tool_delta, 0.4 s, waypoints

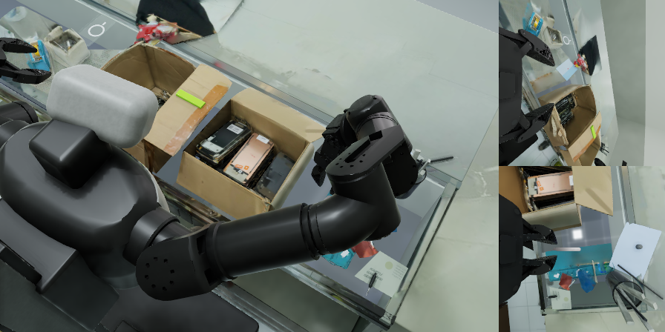R 191 1074 561, -1 100 -1, 76 0 -65, 28. L -522 942 854, 67 60 44, 56 -1 -83, 92. Camera 1216, 0 87 50, 100 0 0

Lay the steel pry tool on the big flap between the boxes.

R495499601497501499503
